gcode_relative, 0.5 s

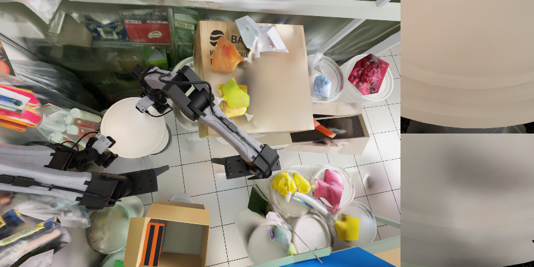R 351 140 -209, -18 21 -96, 77 64 0, 94. L 159 380 -205, 24 -28 -93, -76 -65 0, 94. Camera 57 1 564, 15 -10 -98, -15 -99 7

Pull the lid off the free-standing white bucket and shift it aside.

T1 G91 G1 X-13.3 Y15.7 Z0.7 A0.0 B0.1 C0.2 S94.0
T2 G91 G1 X13.2 Y-15.7 Z0.0 A-0.3 B-0.2 C0.1 S94.0
